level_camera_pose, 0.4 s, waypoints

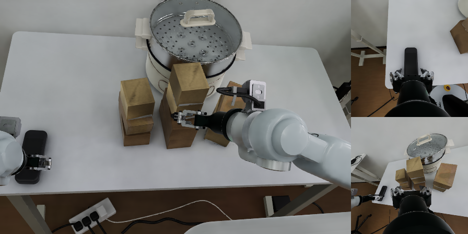R 138 684 448, -40 74 54, 91 34 22, 83. L -261 900 388, -1 94 34, 100 0 4, 83. Camera 915, 13 83 54, 99 -16 0
R535671362460574554591534522083 L435725347499594534600500504083

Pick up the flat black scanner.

R534671361460574554591534522083 L435725347499594534600500504080
